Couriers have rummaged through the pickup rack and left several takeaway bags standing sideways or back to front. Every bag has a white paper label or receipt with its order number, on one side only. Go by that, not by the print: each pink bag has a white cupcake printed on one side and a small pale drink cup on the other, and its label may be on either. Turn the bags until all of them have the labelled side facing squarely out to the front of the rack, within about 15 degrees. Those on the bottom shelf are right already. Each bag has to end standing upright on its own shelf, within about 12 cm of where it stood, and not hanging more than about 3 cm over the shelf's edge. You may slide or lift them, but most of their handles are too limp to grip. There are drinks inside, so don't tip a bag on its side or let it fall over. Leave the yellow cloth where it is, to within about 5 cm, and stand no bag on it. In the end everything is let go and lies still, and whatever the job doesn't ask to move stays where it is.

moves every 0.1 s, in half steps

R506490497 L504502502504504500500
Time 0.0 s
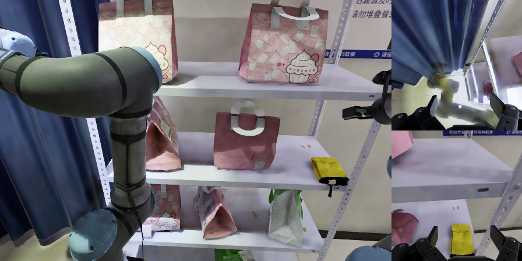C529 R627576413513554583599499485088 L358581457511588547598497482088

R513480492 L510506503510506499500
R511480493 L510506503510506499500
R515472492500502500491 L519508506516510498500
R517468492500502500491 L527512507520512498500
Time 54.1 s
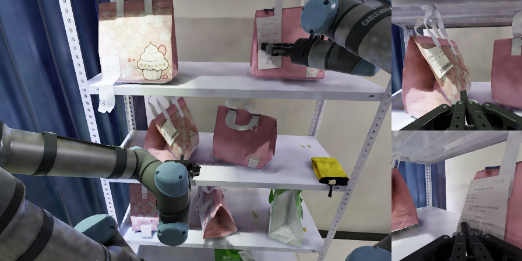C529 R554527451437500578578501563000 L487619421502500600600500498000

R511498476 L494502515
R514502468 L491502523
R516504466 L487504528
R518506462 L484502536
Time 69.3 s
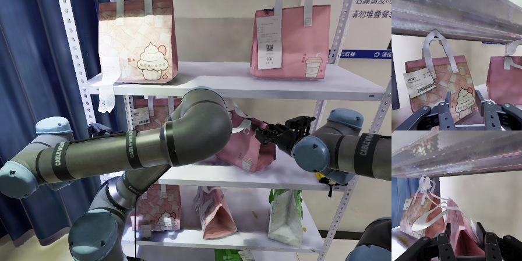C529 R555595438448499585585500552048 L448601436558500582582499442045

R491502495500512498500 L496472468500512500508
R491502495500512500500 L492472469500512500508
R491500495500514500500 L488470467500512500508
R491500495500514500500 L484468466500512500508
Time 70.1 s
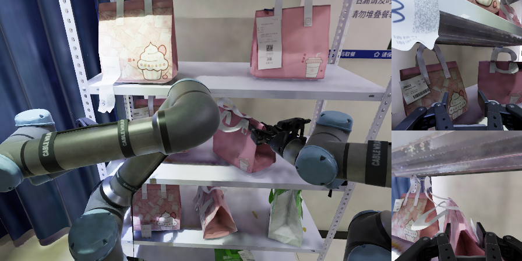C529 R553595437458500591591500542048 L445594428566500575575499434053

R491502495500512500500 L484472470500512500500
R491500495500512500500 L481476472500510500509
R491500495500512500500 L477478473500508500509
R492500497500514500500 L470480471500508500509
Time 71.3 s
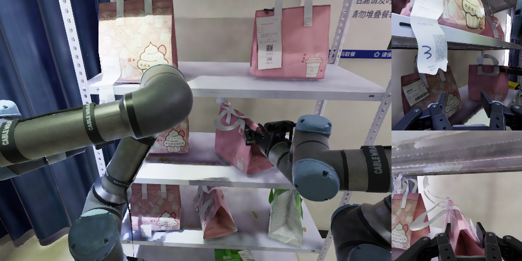C529 R550595436476500597597500524048 L435587418574500568568500426063

R490498497500514500500 L460506483500500500508
R490498499500514500500 L456510483500498500508
R490498499500516500500 L454512483
R490498499500516500500 L454514483
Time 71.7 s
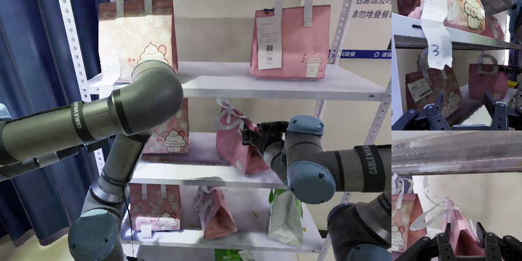C529 R549595436482500598598500518048 L430588416573500568568500427070

R490500497500516500500 L454514483
R490500497500516500500 L454514483500498500500
R492500497500514500500 L460512487
R492498499500514500500 L461516491500496502500
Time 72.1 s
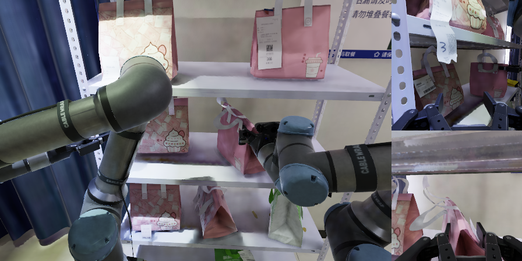C529 R548595436488500599599500512048 L425590415573500569569499427070

R492498499500514500500 L461520493500494502500
R492498501500514502500 L461524495500494502500
R492498501500514502500 L459526495500492500500
R492498501500514502500 L459528497500492500500
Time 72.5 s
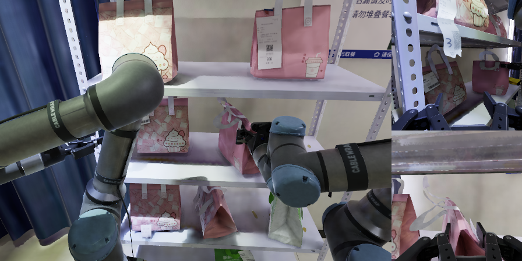C529 R547595436494500600600500506048 L421592414571500570570500429070

R492498501500516500500 L459530497500492500500
R492498501500516500500 L459530497500492500500
R490500501500516500500 L457530497500492500500
R492500501500514500500 L466526498500494500500
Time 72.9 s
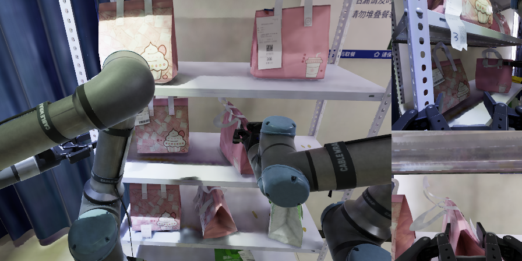C529 R546595436500500600600500500048 L416596414569500572572500431070

R492500501500514500500 L466526500500492500518
R492500501500514500500 L466528502500492500518
R492498501500514500500 L464530504500492500518
R492498501500514500500 L463532507500492500518
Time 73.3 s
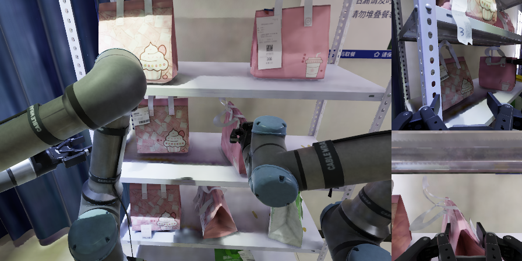C529 R545595436506500600600500494048 L412599414567500575575500433084

R492498501500516500500 L463532507500492500508
R494498501500516500500 L461534507500492500500
R494498501500516500500 L463534507500492500500
R494500501500516500500 L463534507500492500500
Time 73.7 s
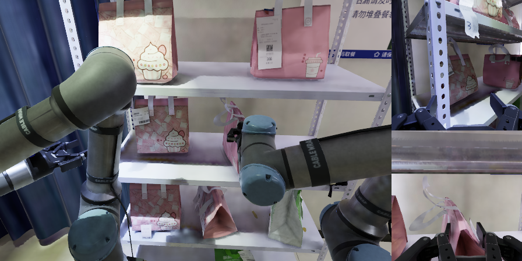C529 R544595436513500599599500487048 L407603415564500577577500436088

R494500501500514500500 L468528506500492500500
R494500501500514500500 L469528508500492500500
R494500501500514500500 L467528510500492500500
R494498501500514500500 L465528512500492500500
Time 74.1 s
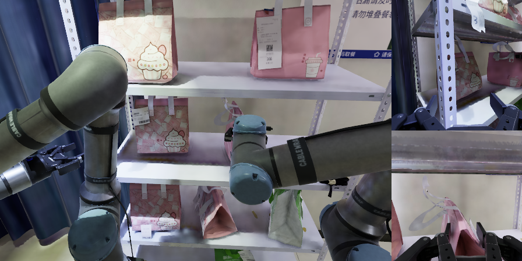C529 R544595437519500598598500481048 L403606415562500579579500438088

R494498501500514502500 L463530514500492498500
R494498503500516502500 L463532514500492498500
R494498503500516500500 L464532516500492498500
R494500503500516500500 L464532516500492500500
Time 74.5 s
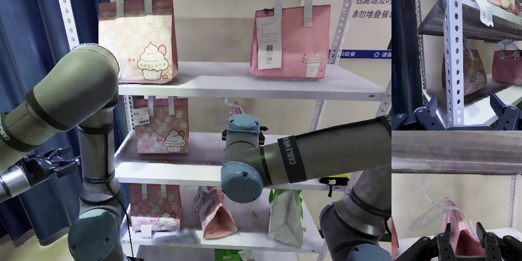C529 R543595437525500597597500475048 L399610417559500581581500441088

R494500503500516500500 L464532516500492500500
R496500502500514500500 L469526514500492500500
R495500505500526500500 L479520509
R495500507500538500500 L487512506
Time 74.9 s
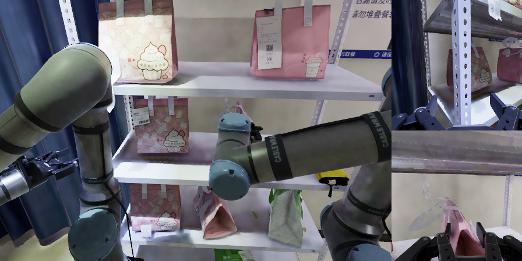C529 R543595437532500595595500468048 L395613419556500583583500444088

R493500509500550500500 L492508503
R493500509500558500500 L496504502
R495500509500564500500
R497500508500566500500
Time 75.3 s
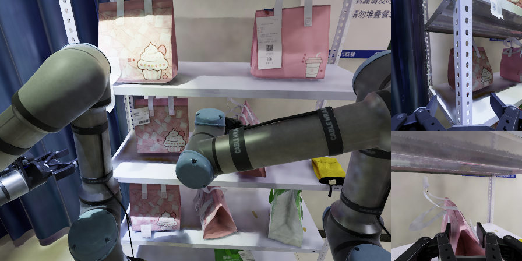C529 R542595438552500585585500448048 L395614419556500583583500444088

R501500508500566500500
R503500508500566500500
R507500505500566500500
R508502503500566500500
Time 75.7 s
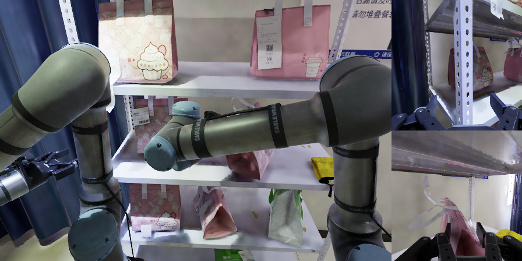C529 R542595440573500568568500427048 L395614419556500583583500444088

R502502500500552500514
R498502496500536500514
R485500490500518500537
R474500483500504500537
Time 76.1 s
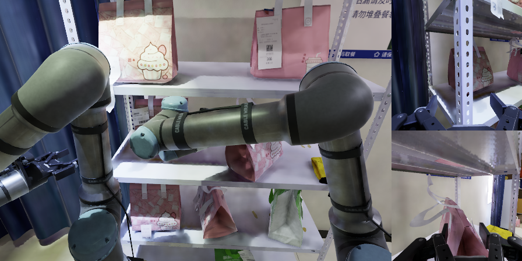C529 R542595439584500554554500416059 L395614419556500583583500444088

R465500478500496500528
R470500482500494500523
R467500480500494500512
R465500480500492500500
